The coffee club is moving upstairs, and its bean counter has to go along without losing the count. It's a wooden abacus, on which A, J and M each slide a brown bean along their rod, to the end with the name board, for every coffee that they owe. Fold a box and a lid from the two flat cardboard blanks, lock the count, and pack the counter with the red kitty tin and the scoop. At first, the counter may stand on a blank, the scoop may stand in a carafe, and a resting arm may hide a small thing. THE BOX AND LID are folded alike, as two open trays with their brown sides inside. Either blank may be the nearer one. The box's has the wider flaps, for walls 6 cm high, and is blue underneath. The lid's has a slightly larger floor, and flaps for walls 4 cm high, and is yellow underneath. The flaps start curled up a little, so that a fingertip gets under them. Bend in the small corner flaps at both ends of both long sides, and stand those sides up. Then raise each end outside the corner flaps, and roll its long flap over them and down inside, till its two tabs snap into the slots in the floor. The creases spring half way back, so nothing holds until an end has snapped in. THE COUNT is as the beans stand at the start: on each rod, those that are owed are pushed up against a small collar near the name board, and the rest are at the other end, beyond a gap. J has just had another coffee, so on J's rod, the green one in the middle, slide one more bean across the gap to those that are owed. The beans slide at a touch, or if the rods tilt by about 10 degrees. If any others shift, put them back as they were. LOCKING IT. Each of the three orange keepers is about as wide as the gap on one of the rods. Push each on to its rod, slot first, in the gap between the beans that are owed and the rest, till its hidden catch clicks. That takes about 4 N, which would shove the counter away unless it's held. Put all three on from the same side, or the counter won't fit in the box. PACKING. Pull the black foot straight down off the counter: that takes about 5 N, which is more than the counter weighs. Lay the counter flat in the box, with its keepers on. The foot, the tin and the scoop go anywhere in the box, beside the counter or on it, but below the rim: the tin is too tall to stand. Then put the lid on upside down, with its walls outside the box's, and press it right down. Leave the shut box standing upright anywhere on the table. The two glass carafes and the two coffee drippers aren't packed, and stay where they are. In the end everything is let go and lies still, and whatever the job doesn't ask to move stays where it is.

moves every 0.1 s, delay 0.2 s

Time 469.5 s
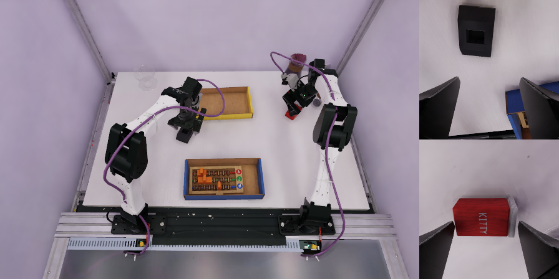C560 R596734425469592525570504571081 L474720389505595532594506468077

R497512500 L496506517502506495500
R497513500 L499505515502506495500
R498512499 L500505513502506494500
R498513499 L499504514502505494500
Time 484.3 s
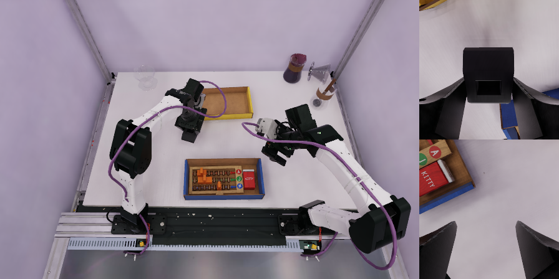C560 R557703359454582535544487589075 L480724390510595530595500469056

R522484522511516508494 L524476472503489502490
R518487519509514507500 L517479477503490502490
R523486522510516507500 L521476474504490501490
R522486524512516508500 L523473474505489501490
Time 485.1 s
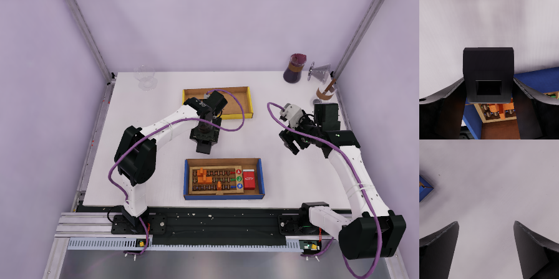C560 R574698370462571559570481568068 L495721373505595529598502480056

R523489525512517507500 L523472479506489500490
R524486527514517508500 L523475476505488501490
R520487524513514507500 L517479481505490501490
R525487526513517507494 L522483477505490502490
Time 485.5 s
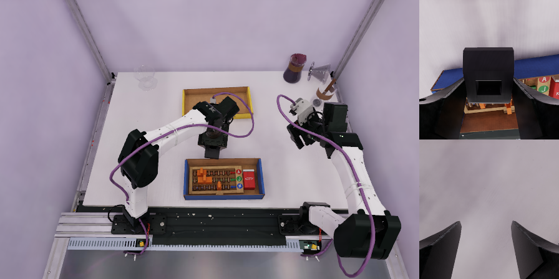C560 R581698376468564569580480556063 L502717367503595532599501488056

R526486529514518507494 L523489475504490502490
R521488525512515506495 L518490481504491503490
R527490527512517507500 L522493478504492503490
R530489529513519507500 L522495476504491503490
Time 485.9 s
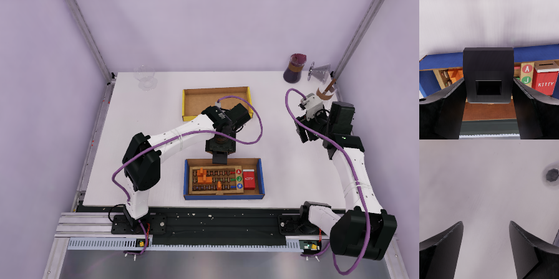C560 R589696381475556579589480542057 L510715358502594533600500493056

R527489525512517506500 L518494482504492503490
R530488528513520506494 L519498479504493503490
R534486530514522506494 L518500480504493503490
R541486534516525507492 L515507484505494503490
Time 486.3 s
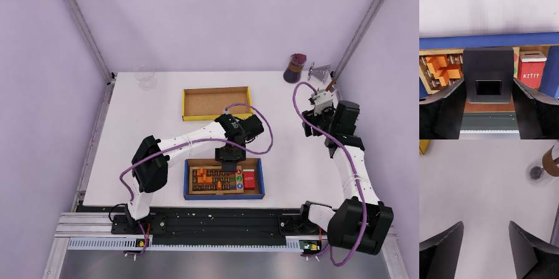C560 R595696386482550585594483530056 L516716352500595532600501497056

R545486535516527508500 L513513487505495502490
R545485537517528508494 L507508493505496502490
R544482539519528508500 L502504500505497502490
R534481530516522505500 L500499503505498502490
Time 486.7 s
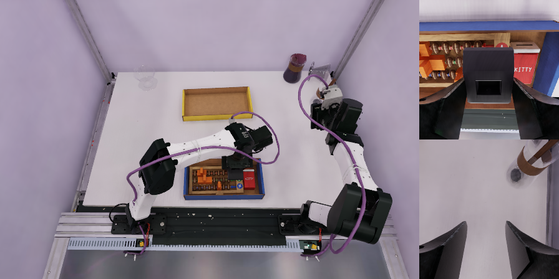C560 R607697395498542591599489508047 L522720346498595532600501501056

R533479532517521505500 L499498503505499502490
R531476533517520504500 L498498502505499503490
R531476536517520504500 L498498502505499503490
R529475536517519503500 L497498502505499503490
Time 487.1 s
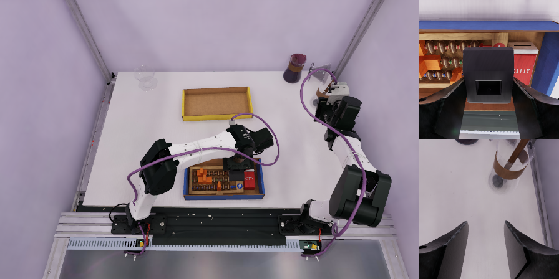C560 R614700403511537592599494491045 L522720346499595532600501502056

R524471531517517502500 L497498502504499503490
R521469528516515501500 L498498502504499503490
R519470524515513501500 L498497502504499503490
R515471521513512501500 L498497502504499503490
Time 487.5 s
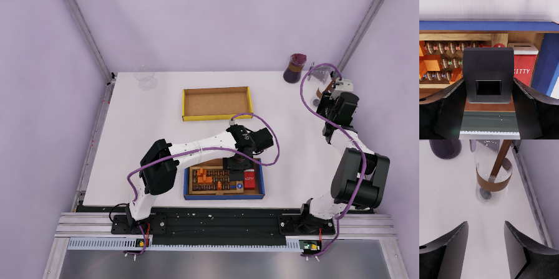C560 R621702410522532592597498478045 L522721346498595533600501503056

R512474518512510501500 L498497502504499503490
R510475516512509501500 L498497502504499503490
R509476516511508500500 L497497502504499503490
R509477516511508500500 L498497501504499503490
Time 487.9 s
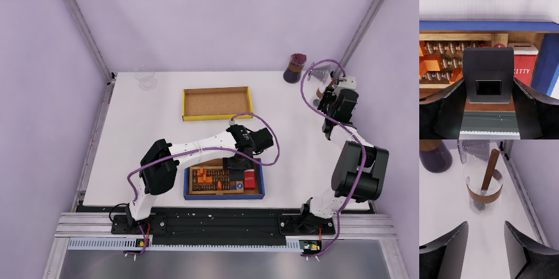C560 R624701414527529592596500471045 L522721346498594533600501503056

R508476515511508500500 L498496500503500502490
R506475512510507500500 L499496500
R505475510510506500500 L499496500
R504475509509505500500 L499496500
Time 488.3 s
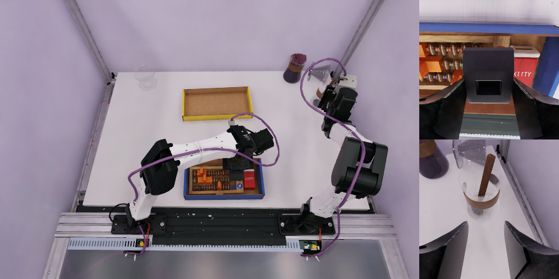C560 R625702416530528591595501468045 L522721347497594534600502504056

R504476508509505499500 L499496499
R503477508509505499500 L499496499
R503477507508505499500 L500496499
R503478507508504499500 L500496499
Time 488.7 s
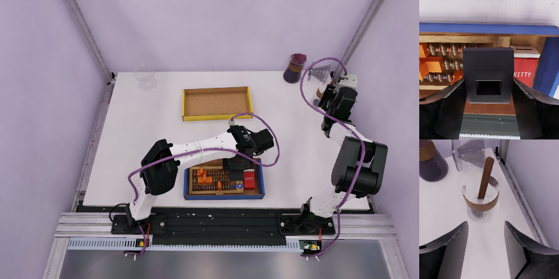C560 R626701416531527591595501467045 L522721347496594535600503504056

R503479507508504500500 L500496500
R503478507508504500500 L500496500
R503479507508504500500 L500496500
R503478507508504499500 L500496500
R503479507508504499500 L500496500
R503478507508504499500 L500496500
R503479507508504499500 L501497500
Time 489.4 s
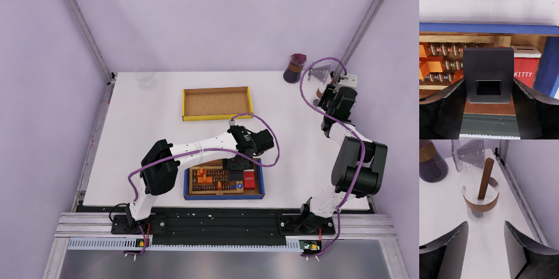C560 R626701416531527591595501467045 L521721347496593535600503504056

R503479507508504499500 L501498500
R503479507508504499500
R503479507508504499500
R503479507508504499500
R503480506507504500500
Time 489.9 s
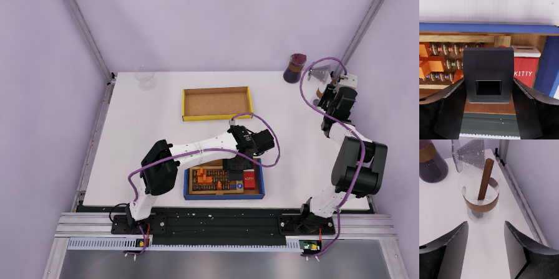C560 R626700416532526591594501467045 L521720347496593536600503503056

R503484505505503500500
R502491502503502500500
R501497500
hold
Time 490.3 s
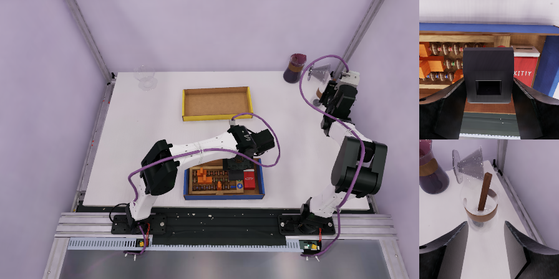C560 R626695418534521592593502465045 L522720347496593536600503503056

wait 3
L500509499
L500518499
L500526498
L500532498
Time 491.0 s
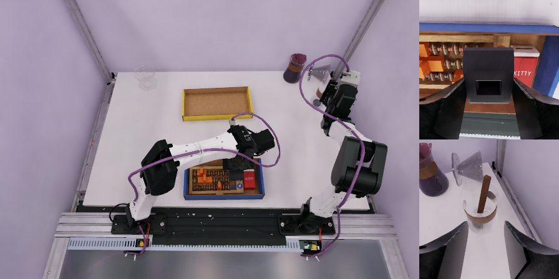C560 R627695418535520592593503464045 L522720347496593536600503503056

L501530499
L503527500
L503524501
L502523501
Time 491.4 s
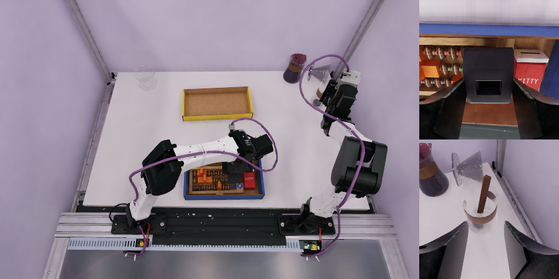C560 R627695418535520592593503464045 L521728346495593536600504503056

L501518500
L500513500
L500508500
L499507499
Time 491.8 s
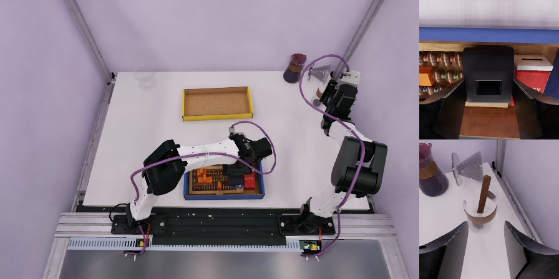C560 R627695418535520592593503464045 L522732346495593536600504503056

L498506499
L498507499
L497507499
L497507499
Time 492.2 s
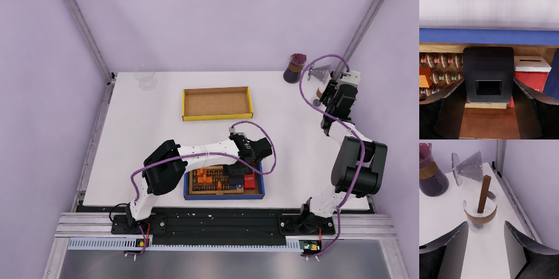C560 R627695418535520592593503464045 L522732346496593536600503503056

L497507499
R500502506500506500500 L497507498500500501514
R500502513500511500500 L497507498500500501511
R501503520500516500500 L497507498500500501511
R504501525500520500500 L497507498
R510501524500523500500 L497492498
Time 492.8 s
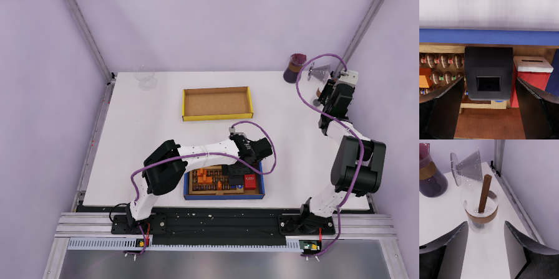C560 R625696420540520590591502459045 L522732346496593537600503503067

R513503522500524500500 L498476498
R514505513499519501500 L498476498
R516511514498518501500 L498464502
R517514516497519501500 L494459504
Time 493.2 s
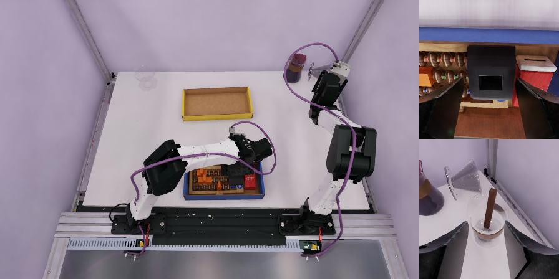C560 R625695428553518583584503446045 L522731346495593537600504503067

R516514523498519500495 L484459515503500500493
R514518523497518500495 L475462526507500500493
R512519516496516500500 L469470529509500501495
R511514507496512500500 L463472536512500501493
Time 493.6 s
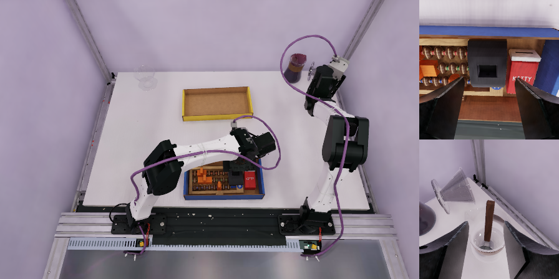C560 R628698435567518572573503432040 L522722348496592538600503503061

R508508501497508500500 L464475539513501500493
R506505498497505500500 L465477542514502500494
R504503499498503500500 L476480534511502499500
R503503500 L477480536512502498493
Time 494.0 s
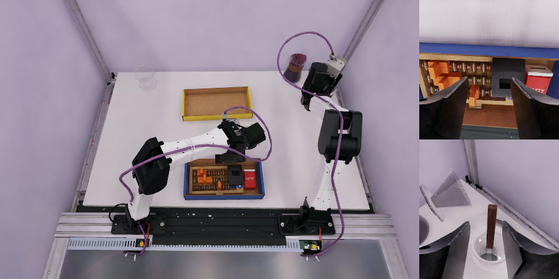C560 R630701437572518566567502426040 L513718356493589545600505505054

R502504500 L477480536513502498493
R502504501 L471480540514502499495
R502504501 L477479535512502498500
R502504501 L478478537513502498493
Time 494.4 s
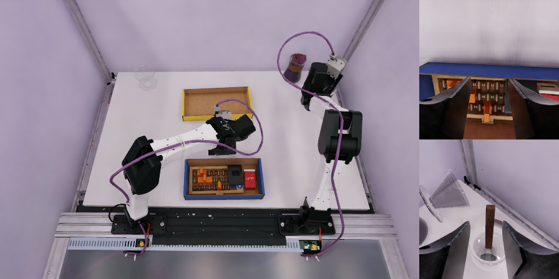C560 R631701437573518566566502425040 L505716366493585553600506505047

R502504501 L477480538514502498493
R502504501 L472482542515502499494
R502504501 L478482535513501499500
R501505500 L480481538514502498500
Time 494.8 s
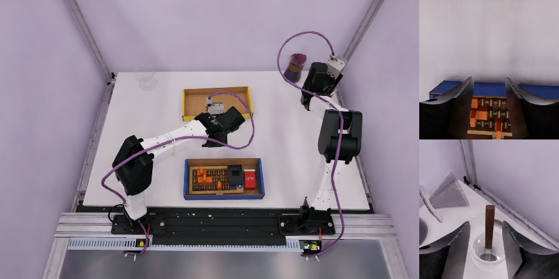C560 R631700437573518565566502425040 L498714375493580560600506505040

R501504499 L481483540514503498500
R501502499 L475486544515502498500
L471486550516501498500
L473486551517502498500
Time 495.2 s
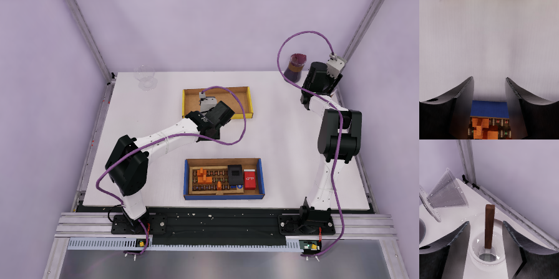C560 R631702437574519565566501425040 L491714384492574566600506505040

L477485551517503497500
L485483540515503497500
L487483540515503497500
L487486541515504497500
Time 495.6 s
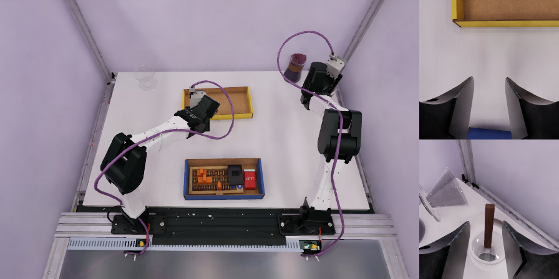C560 R631702437574520565566501425040 L482716396490568573599507507040

L481490546515504497500
L484492538512503497500
L486495539512504497500
L488498540512505498500
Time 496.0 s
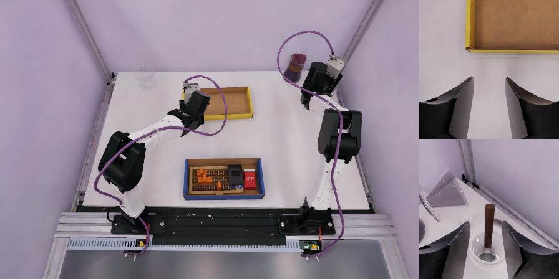C560 R631702437574520565566501425040 L476714406490559580599505509040

L484501545513506498500
L485500537511504498500
L486497539512505498500
L489495540513505498500
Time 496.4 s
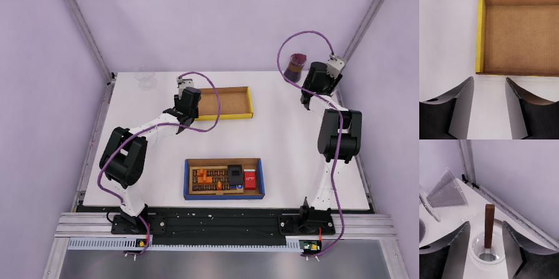C560 R631702437574520565566501425040 L470717416490554584599505509040

L487495544514506498500
L486495538513504499500
L493494535513505499500
L502491531513505498500
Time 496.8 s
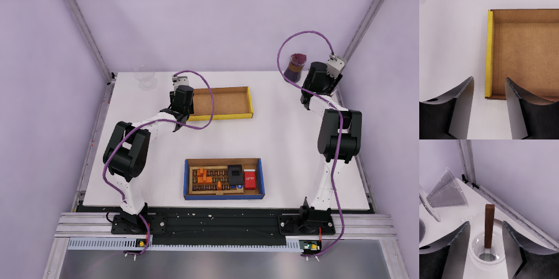C560 R631702437574520565566501425040 L465721424490549587599505509040

L505493530512505498500
L503493528511504498500
L501489527511504498500
L501483526512503497500
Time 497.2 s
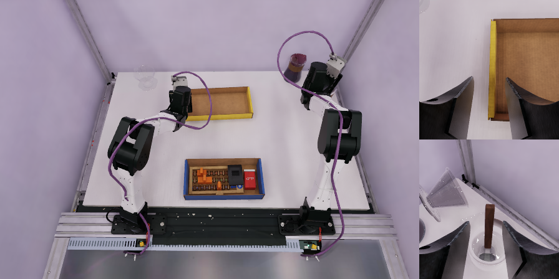C560 R631702437574520565566501425040 L465725429491545589600505508040

L501479526512503497500
L502479525512503497500
L502481524511503498500
L501483523510503498500
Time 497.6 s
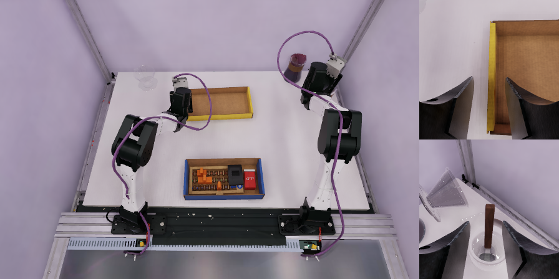C560 R631702437574520565566501425040 L465727432491542590600505508040

L500482520509503498500
L500480518509503498500
L500478516508503498500
L500478516508503498500
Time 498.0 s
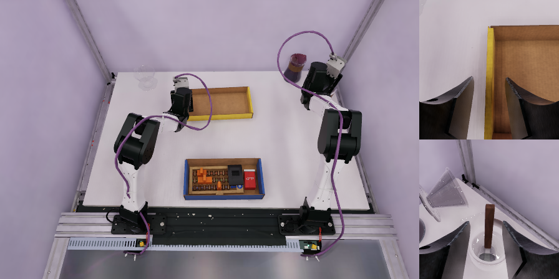C560 R631702437574520565566501425040 L465728434491540591600505508040

L500479515508503498500
L500480515508503498500
L500481514507503498500
L500481514507503498500
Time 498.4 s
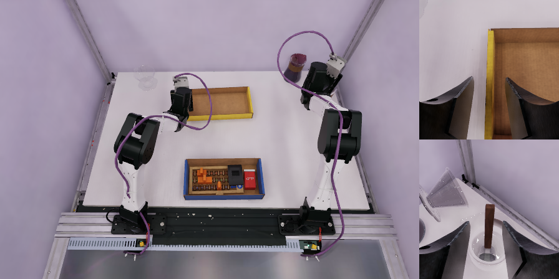C560 R631702437574520565566501425040 L466727434491539591600504508040

L500482513507503498500
L500482513507503498500
L500482513507503498500
L500482513507503498500
L499482513506503498500
L499484512506503498500
L501485510505503498500
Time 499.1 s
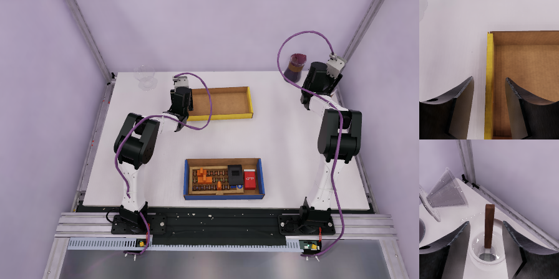C560 R631702437574520565566501425040 L465726435492538592600504507040

L502486509505502499500
L501486509505502499500
L501487509505502499500
L502486509505502499500
L502487509505502499500
L501487509504502499500
L502487509504502499500
L502487508504502499500
L501488508504502499500
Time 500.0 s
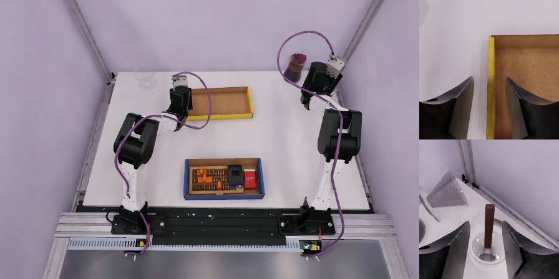C560 R631702437574520565566501425040 L465726436492537592600503507040

L501489507504502499500
L501490507504502499500
R505503502 L501490507504502499500
R510505504 L501490507504502499500
R511506505 L501489507504502499500
R511508507 L501490507504502499500
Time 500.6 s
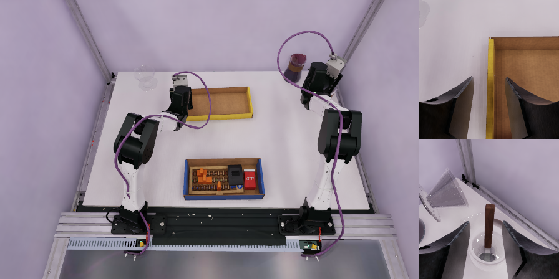C560 R631701437574519565566501425040 L465725436492537593600503507040

R509509508 L501490507503502499500
R507508510 L500491506503502499500
R504506509 L500492506503502499500
R504505508 L500492506503501499500
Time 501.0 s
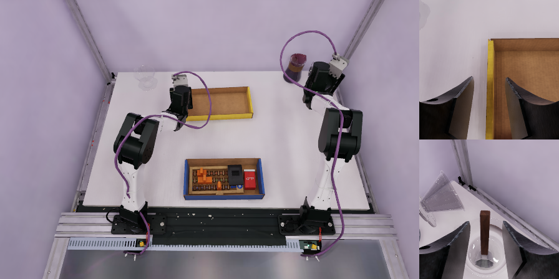C560 R635703438575520563564501423040 L465725437493536593600503507040

R505505508 L500492506503501499500
R506506509 L500492505503501499500
R505506508 L500492505503501499500
R503506506 L500492505503501499500
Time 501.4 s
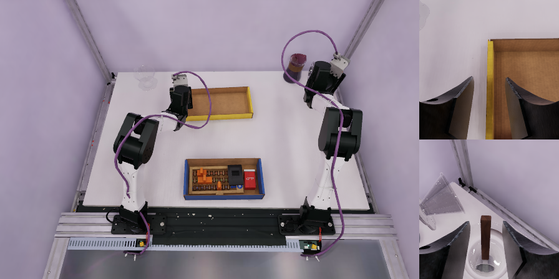C560 R636703440575519563564502424040 L465725437493536593600503506040

R500505505 L500492505
R499504505 L500492505
R499505504 L500492505
R500505504 L500492505
R499505504 L500493505
R499505504 L500493505
R499505504 L500494504
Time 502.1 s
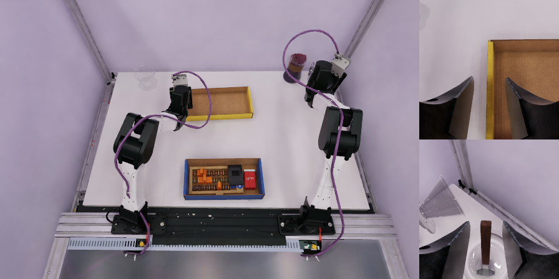C560 R637703440575519564564502424040 L465724437493535593600503506040

R500505504 L501494503
R500505504 L501495503
R500504503 L500496503
R500504502 L500496502
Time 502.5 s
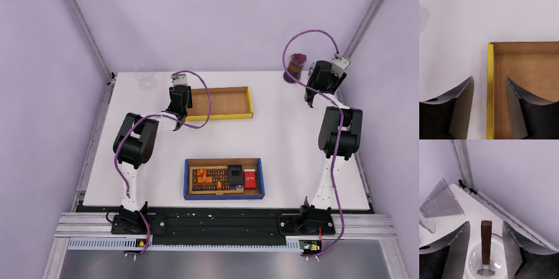C560 R637704441574519564565502424040 L465724437494535594600502506040

R500504502 L500497502
R500504502 L500497502
R500504502 L500497502
R500504502 L500497502
R500504502 L500497501
R500504501 L500498501
R500504500
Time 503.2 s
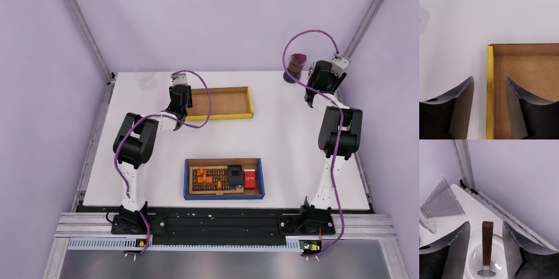C560 R637704441574519565566502424040 L465723438494534594600502506040

R499504500
R499504500
R500504500
R499504500
R499504500
R499504500
R499504500
R499504500
R499504500
R499504500
R500505499
R501505498
R501505498
R501505498
R501505497499500501487
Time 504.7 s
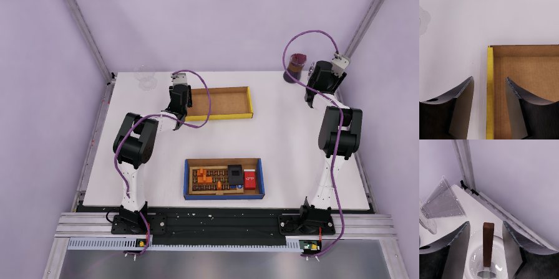C560 R637704441574519565566502425040 L465723438494534594600502506040

R501505497499500501487
R500505497498500501490
R499506497
R499505497
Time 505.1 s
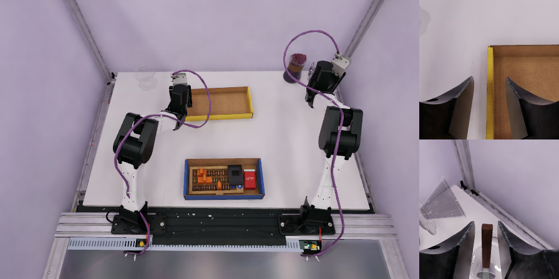C560 R638704441573519565566502425027 L465723438494534594600502506040

R499505497
R499505497498500500486
R499505497498500500486
R499505497498500500490
R498506497
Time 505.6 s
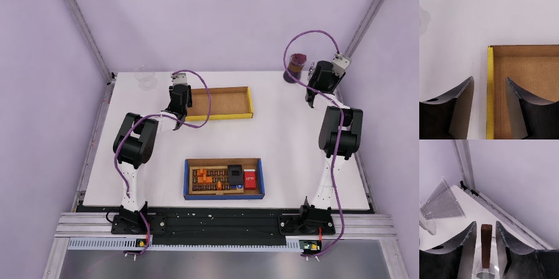C560 R638704441573519565566502425019 L465723438494534594600502506040

R499506497
R499506497
R499506497498500501486
R498506497498500501486
R499506497498500501487
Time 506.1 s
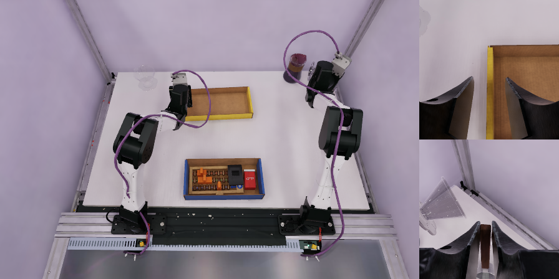C560 R638703441573519565566502425013 L465723438494534594600502506040

R499506497498500501488
R499506497498500500488
R499506497
R499506497
R499506497
R499506497
R500498499
R502491500
R504484501
R506477502
R507470504
R508464505
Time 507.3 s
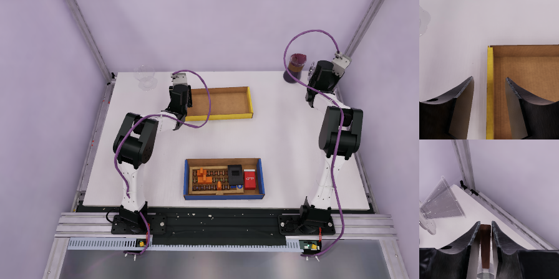C560 R638703442573520565566501425013 L465723438494534594600502506040

R508460505
R507461504
R506458503
R505454502
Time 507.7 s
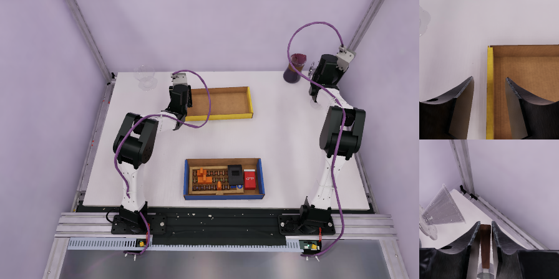C560 R640697443573521565566500425013 L465723438494534594600502506040

R504448501
R503445500
R502444498
R502445496
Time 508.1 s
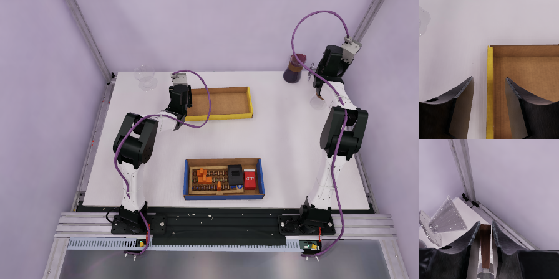C560 R641687445573521565566501425013 L465723438494534594600502506040

R502447495
R502449495
R502463495
R502479496
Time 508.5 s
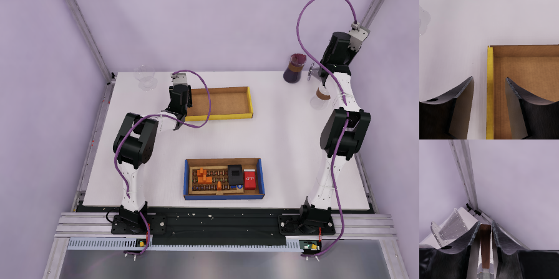C560 R641672445573519565566502425013 L465723438494534594600502506040

R502497496497500501490
R502501497497500501490
R502495498
R502490498
